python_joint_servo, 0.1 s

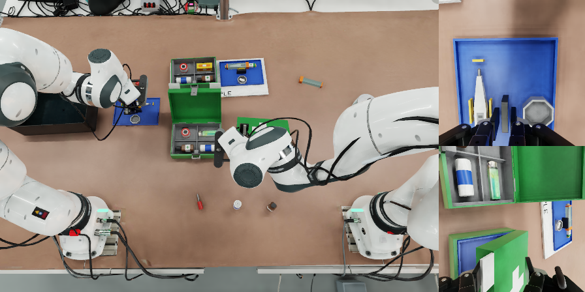R joints 61 10 12 -133 -62 134 35, 263 -51 146, 61 -3 -79, 79 -4 61, 55. L joints -23 16 6 -144 -3 161 76, 446 401 27, 0 0 -100, -100 0 0, 19. Camera -99 25 1034, 35 1 -94, 0 -100 -1
right.servo_j([1.057, 0.175, 0.207, -2.322, -1.080, 2.344, 0.603])
right.gripper.move(0.055)
left.servo_j([-0.401, 0.285, 0.106, -2.516, -0.058, 2.809, 1.324])
left.gripper.move(0.019)

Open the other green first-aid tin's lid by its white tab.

right.servo_j([0.990, 0.085, 0.181, -2.316, -0.933, 2.382, 0.369])
right.gripper.move(0.056)
